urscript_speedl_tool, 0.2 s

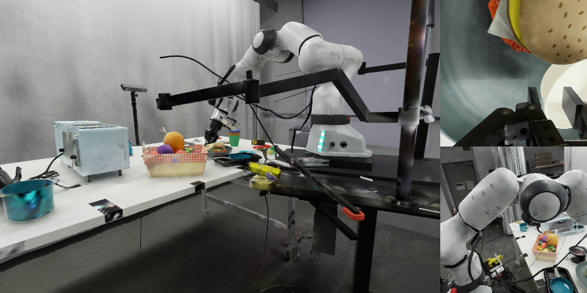R -75 267 1433, -37 90 -22, -43 -38 -82, 28. Camera 310, 0 19 98, 100 0 0

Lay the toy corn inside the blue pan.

speedl(in_tool([0.004, 0.001, -0.072, 0.00, 0.00, 0.00]), a=5)
rq_move(175)
